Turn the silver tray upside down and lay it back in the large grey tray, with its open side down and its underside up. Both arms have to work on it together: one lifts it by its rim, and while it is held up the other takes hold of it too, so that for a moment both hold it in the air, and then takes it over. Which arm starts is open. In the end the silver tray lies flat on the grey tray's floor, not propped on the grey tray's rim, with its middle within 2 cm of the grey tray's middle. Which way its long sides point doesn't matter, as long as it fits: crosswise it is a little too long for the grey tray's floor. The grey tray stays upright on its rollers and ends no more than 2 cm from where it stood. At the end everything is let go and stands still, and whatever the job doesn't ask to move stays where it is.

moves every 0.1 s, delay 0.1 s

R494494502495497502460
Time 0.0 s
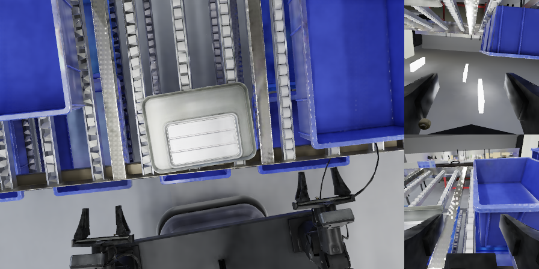C585 R576721246485506599401496485080 L431721220492510599401507491080

R488488503491494504460
R480477506486491506463
R475465509484490508482
R471464512482490507494
R468467514481490506500
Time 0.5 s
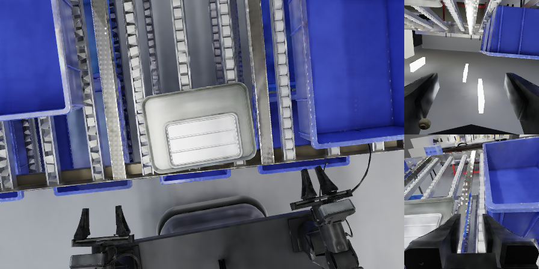C585 R569719247475524594403487478029 L431721220492510599401507491080

R466472516480491504500
R464476517479492503500
R462483519479494501500
R462489520479495499500
R476491515487498498500
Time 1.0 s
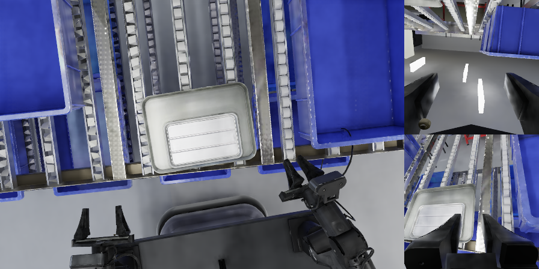C585 R554713253462552576408473473029 L431721220492510599401507491080

R478496515488499496500
R475504517485498494500
R480497514490498495500
R481505514489499493500
R479511514487499493500
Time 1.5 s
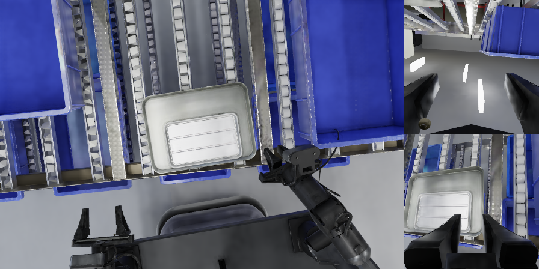C585 R543718259465572560406474477029 L431721220492510599401507491080

R483508513490499493500
R485512512490499492500
R485516512489500491500
R487515511490500491500
R490518509490500490500
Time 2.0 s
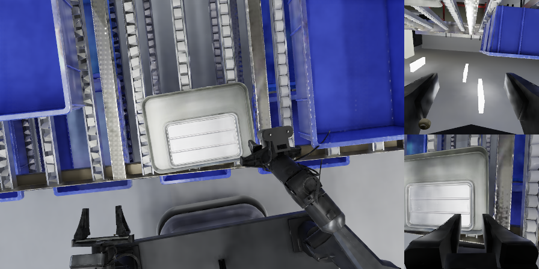C585 R535729264473586544404480481029 L431721220492510599401507491080

R492521508489500490500
R494520507490500490500
R496520506490500489500
R497518504491500490500
R499514502492499491500
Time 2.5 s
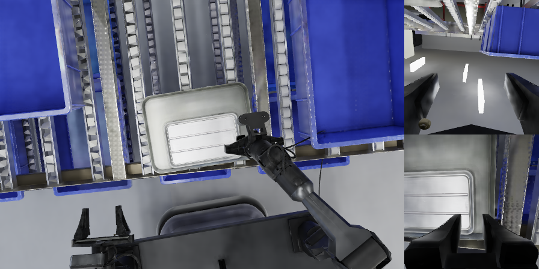C585 R529744268485595528402489485029 L431721220492510599401507491080

R502509501494499492500
R504499500496499494500
R505495499497499495500
R506493498498500495500
R506492498498500495500
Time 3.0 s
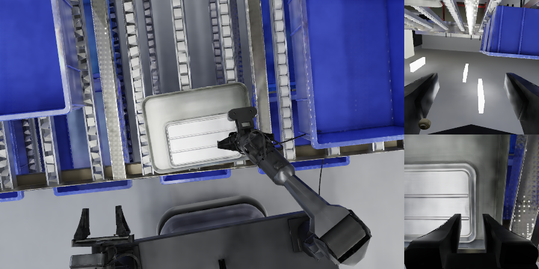C585 R527755269493598518401496485029 L431721220492510599401507491080

R506491498498499495500
R507490498498499495500
R507489498498499495500
R507489497498499495500
R507487497499499496500
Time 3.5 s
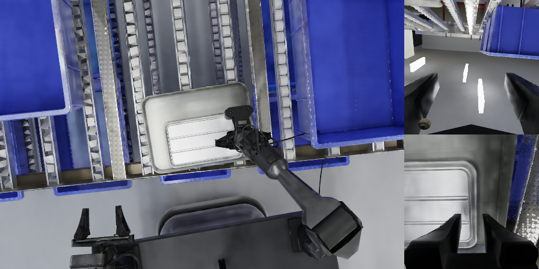C585 R527759269496599515401498486029 L431721220492510599401507491080

R508484497499499496500
R508482498500499497500
R508480498
R509480497
R508480497
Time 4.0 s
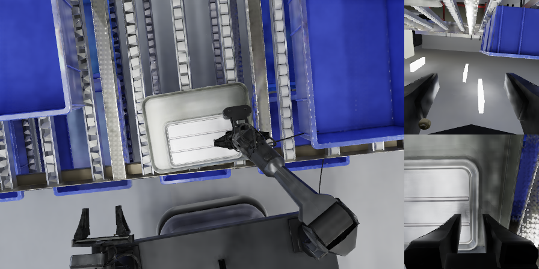C585 R526760269497599513401499485029 L431721220492510599401507491080

R508480497
R507481497
R506486498
R504493498
R502498499
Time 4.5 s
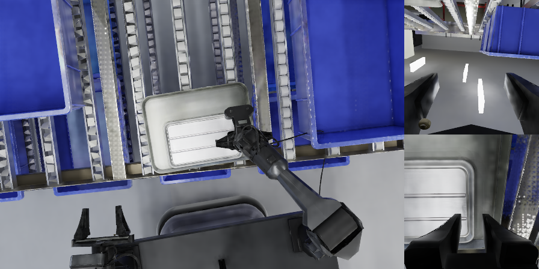C585 R528755268499599514401501484029 L431721220492510599401507491080

hold
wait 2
R500507501
R500513502
R499513502
R500516501
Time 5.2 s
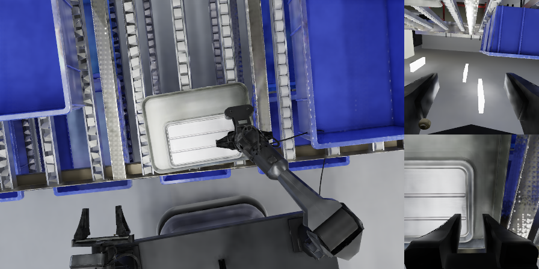C585 R528756269499599514401501484029 L431721220492510599401507491080

R501518501
R502518501
R502517501
R502516501
R502516501
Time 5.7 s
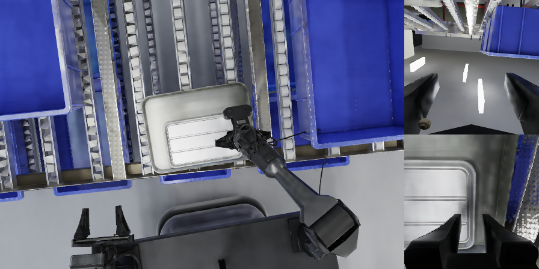C585 R527759269499599515401501483029 L431721220492510599401507491080

R502516501
R503513500
R503510500
R503509500
R503509500
R503509500
R503509500
R503509500
R503508500
R503508500
R503508500
R503508500
R503508500
R503508500
R503508500499502500472 L500499500500500500484
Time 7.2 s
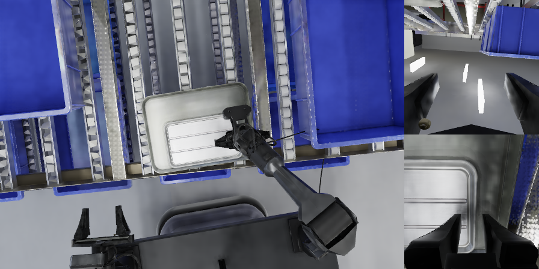C585 R527761270498599515401501483029 L431721220492510599401507491080

R503508500499502500472 L501498500500500499484
R505508498498502499486 L502497500499501498492
R504507497498501499495 L502495501499501497500
R504506497498501499495 L503491501499501496500
R504505497498501499495 L504486502500502494500
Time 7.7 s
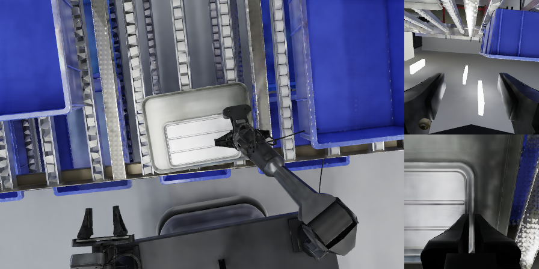C585 R527761270498599516401500483006 L431723220492512599401507491064

R503500498498501503495 L506481502500502493500
R503495498497500507495 L507477503501503491500
R502488499496499511495 L508475503500503490500
R501481500496498515495 L509474504500503489500
R498473500496497518495 L510472504499504488500
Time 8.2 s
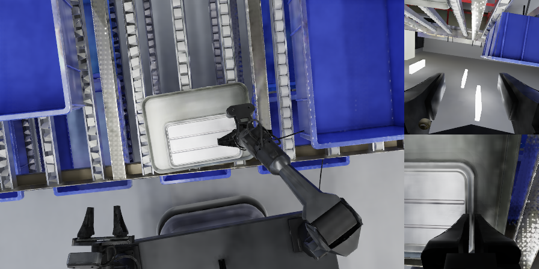C585 R528761270491599512402493482006 L433719221496516599401515493064

R494467500497497521495 L511471504499504487500
R490462498497497524496 L512470505498504486500
R488458497497497526497 L513469506497504486500
R484453498498500528497 L514468507496505485500
R481450499498502529498 L516467507496505484500
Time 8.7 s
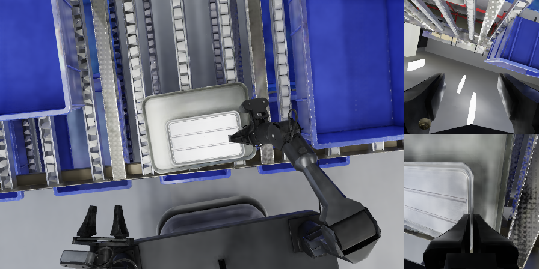C585 R528751270465594506408467480003 L437712222503521598405530496064

R478448499498506529499 L518466508495505482500
R476446498497508529499 L520465509495505482500
R475446497494511528499 L522464511494506481500
R475447496492513527499 L524463512493506480500
R475449493489514526499 L528463514491506479500
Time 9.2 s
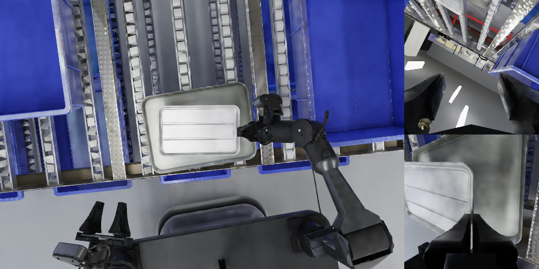C585 R524737272440579509420440491002 L443701226514529595414550497064

R475451492487515525499 L530463515490506479500
R477454491485514523499 L533465518490505479500
R478457491485513521499 L534467520489504480500
R480462492488510518499 L525473517492502485500
R481464492488509517499 L525477519492501487500
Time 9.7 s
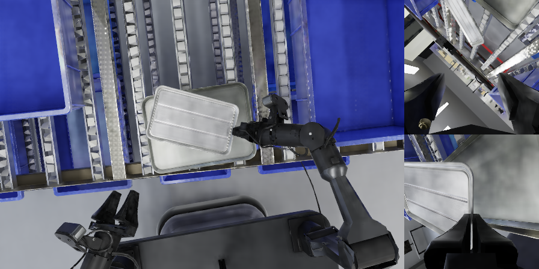C585 R519726270427568511434427517002 L455691234528538588430571492064

R481465491488508517499 L528479522492501487500
R481464490487508517499 L530479525492500486500
R480464490487507517499 L529484528493500488500
R480464490487507517499 L529489529495499490500
R480464489487507517499 L528490530496499491500
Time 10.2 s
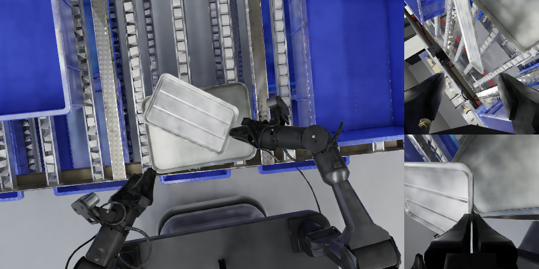C585 R517722268423562512445425537002 L466690245534548581442578479064

R482467490490504515499 L521487522499499493500
R483468490492503514499 L519488523502499495500
R483469490492502514499 L521491525504499495500
R483469490492502514499 L523494529505499495500
R484470491494501513499 L518489522505500496500
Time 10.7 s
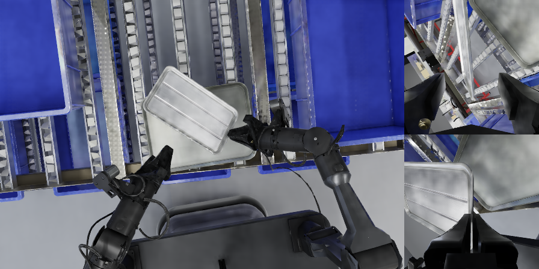C585 R515718267420559512454427551002 L475697257535553577446579470064

R485472491496500512499 L517488521506500497500
R486473492498499511499 L516486520507501497500
R486474493499499511499 L516486520507501497500
R486474493499498511499 L513484516507501497500
R486475494499498510499 L511480513507501497500
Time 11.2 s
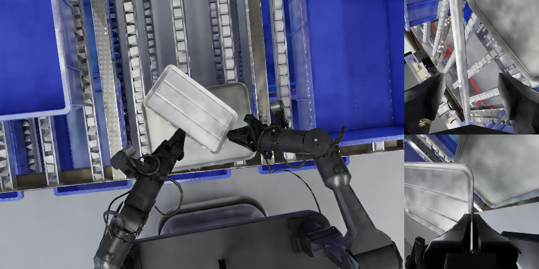C585 R514717266418557512458428555002 L482705267534554577446578468064

R488478495500498509499 L508477511508500497500
R491482498500499507499 L507474509508501497500
R494487500501500505499 L506473507508501496500
R497492501501500503499 L505472506508501497500
R499496501 L504472506507500497500
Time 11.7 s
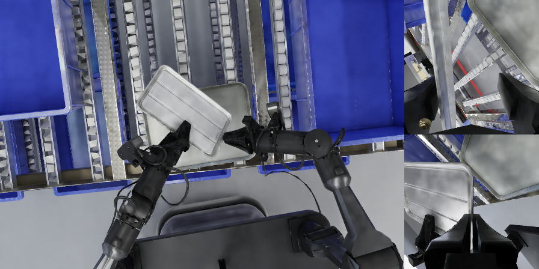C585 R511712264414551510462426555002 L484708272534554577446578469064

L504472506507500497500
L504472506507500497500
L503472503507501497500
L502471500507501497500
L501470499507501497500
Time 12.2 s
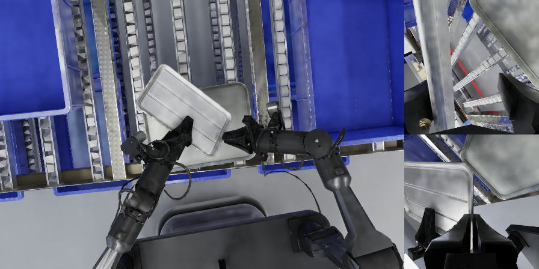C585 R511711265414550510463425555002 L486709274534554577446578469064

L500469498507500497500
L500469498506500497500
L500469498506500496500
L499473497506500497500
L499480497504500499500
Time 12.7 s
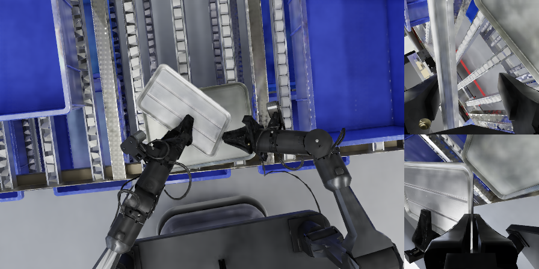C585 R511711265414550510463425554002 L486706275535551579447580472064

L499488498
L500494499
hold
hold
hold
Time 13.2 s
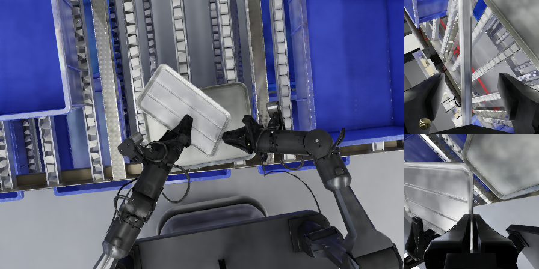C585 R511711265414550510463425554002 L486702275536548580448581474064

hold
hold
L500500500500500500460
L500500500500500500460
L500501500500500500460
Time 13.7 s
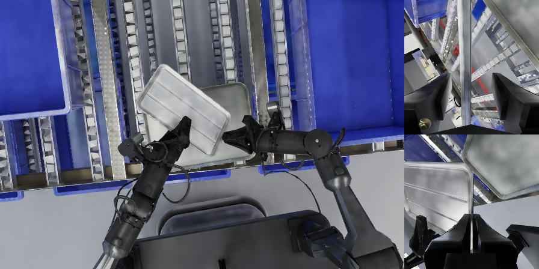C585 R511711265414550510463425554002 L486702274535549580448581474039

L500500500500500500471
L500500500500500500485
L498503500
L498503500
L498504500
L499503500
L499503500
L499503500
L499503500
L500503500
L500503500
L500502500
L500502500
L500502500
L500502500
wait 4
R500500501500501500524
R500500501500500500524
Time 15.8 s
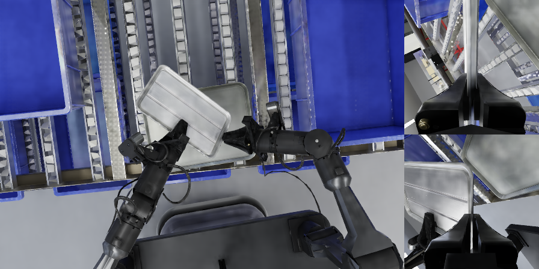C585 R511711264414550510463425554006 L486701274536548580449582474004

R500501500500500500515
R499502498 L502491502503501498497
R499503498 L502487503504501497497
R499503498 L503487503504500497497
R499502498 L503488502503500496497
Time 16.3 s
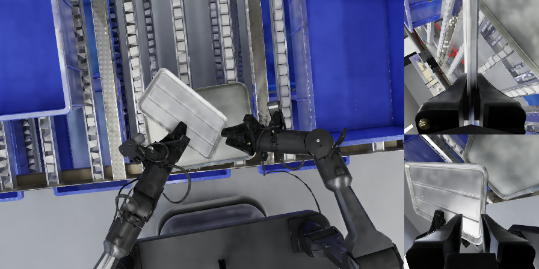C585 R511710265414549511464425555025 L486705274535551578445579473004

R507498498 L502490501502500497497
R514494499 L501493501
R526489499502501498500 L501495500
R535484499504503497500 L500497500
R533486498504503496500 L500498500
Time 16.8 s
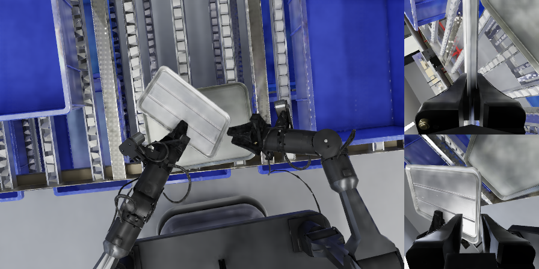C585 R516708266414549513464424554025 L486703274536549579447581474004

R535487499507505493500 L499498500503501506497
R538488501510506491500 L499499500505503511497
R531492503508506492500 L499499500504503511497
R530493505510507490500 L500500499507507522497
R532493507512509488500 L501502498510510533497
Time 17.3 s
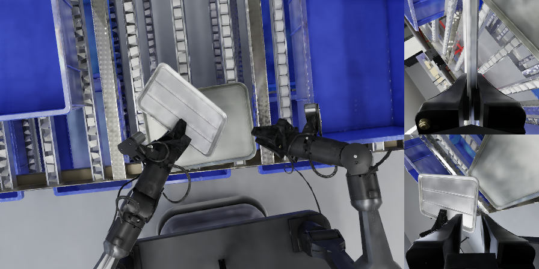C585 R531701266421555527461420546025 L486701275534548581438576481004

R530493508512509489500 L499504498513516546497
R526494510511509491500 L498506499515519554497
R517499511507507494500 L497508500515521559497
R511502510503505497500 L496511500514521561497
R508505510501503498500 L494512501512520562497
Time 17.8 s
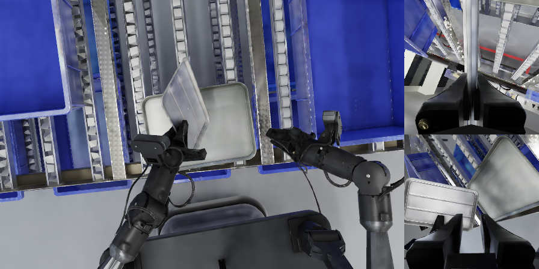C585 R538697266428558538455419538025 L487699275527548583405529514004

R506505510501503498500 L493511501511520562497
R505505509500503498500 L492510501509520563497
R505505509500503499500 L491510500508520564497
R504505508 L490510500506517560497
R503504506 L489510500505515555497
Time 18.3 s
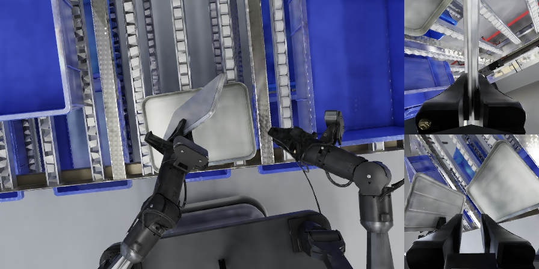C585 R539698267429558540455419538025 L488699275517551584426450545004

R502504504 L491524501502508542497
R501503502 L494537502500501531497
R500502501 L493538502499497521497
L492544501498495518497
L491546501498494518497
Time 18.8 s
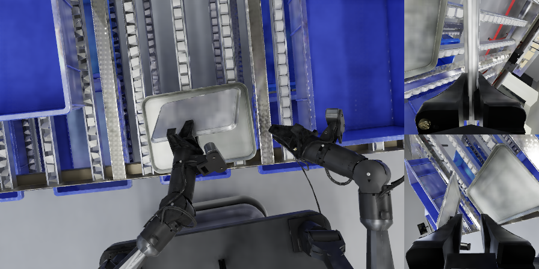C585 R540698268430558541455419539025 L491707275509554584462424553004

L492547501499494519497
L491548501500493520497
L488546502501493521497
L485539502502492520497
L480527502503491517497
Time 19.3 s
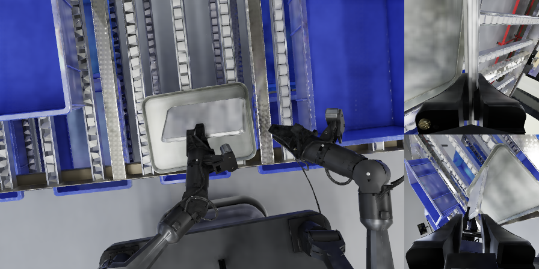C585 R540698268430558541455419539025 L498727275504557582477421557004

L478520502504490516497
L476514503504490515497
L475512503505490515497
L475507503505490514497
L474505503506490513497
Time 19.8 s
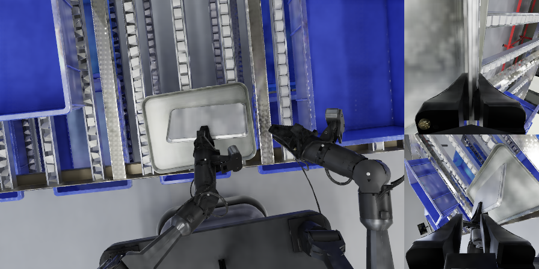C585 R540698268430558541455419539025 L500737274500559581486420558004

L473505503505489512497
L473506503505489511497
L473507503505489510497
L473509503504489510497
L473508503504489509497
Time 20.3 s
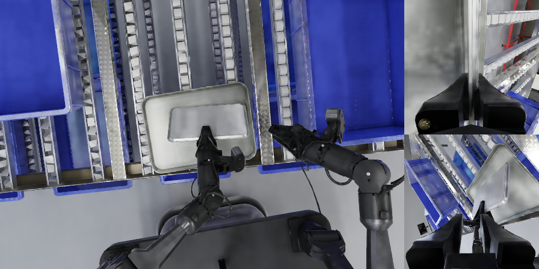C585 R540698268430558541455419539025 L501739275497557582492418557004

L472507502504488508497
L472506502503489507497
L473505502503489507497
L473505501503489506497
L473505501503489506497
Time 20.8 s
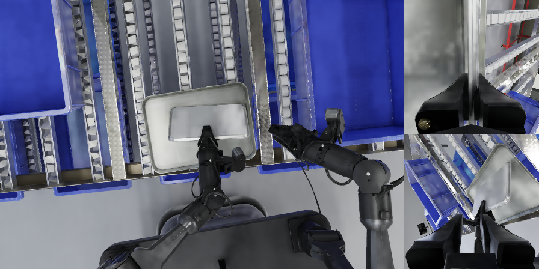C585 R540698268430558541455419539025 L501740275496556583494417556004

L473504501503489506497
L474503501502490506497
L475502501502491505497
L476502500501491505497
L476501500501491505497
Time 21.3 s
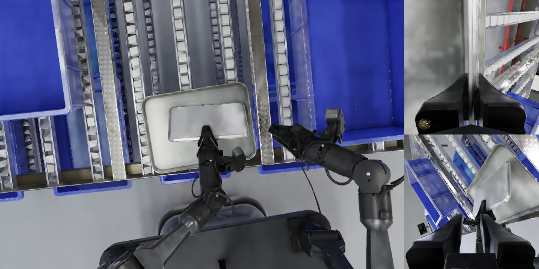C585 R540698268430558541455419539025 L501740275494555584494416554004

L479500500501492504497
L484499500501494503497
L490497501501496502497
L494497501
L496497501
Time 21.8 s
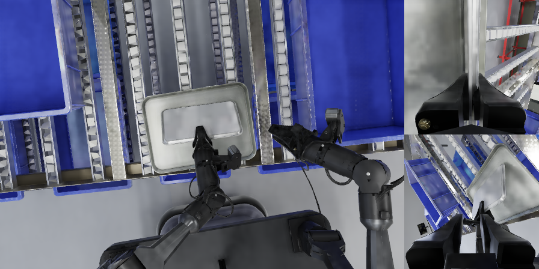C585 R540698268430559541455419539025 L496741275487554583493416554004

L497497501
L497498501
L498498501
L498498501
L498498501
L499498500
hold
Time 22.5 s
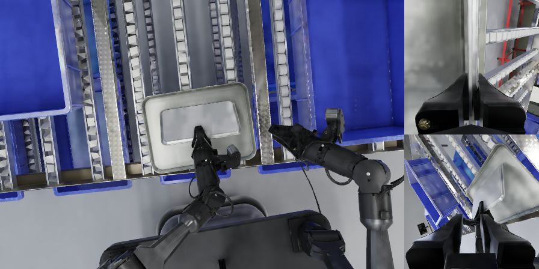C585 R540698268430559541455419539025 L495741275486554583492416554004

L501498500
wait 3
L500504496496499500540
L500509492492497499540
L502513490490496496535
L508512491491496493515
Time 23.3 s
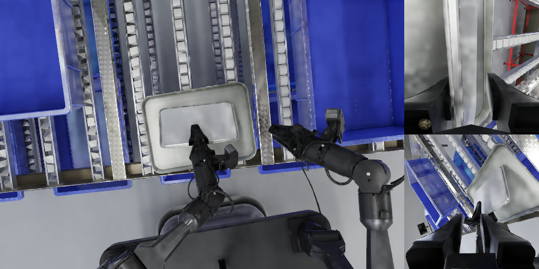C585 R540698268430559541455419539025 L492745272480561577493421561046

L511513493492496491500
L512516493491495491500
L512518493492495491500
L513519492493495491500
L514515492496496491500
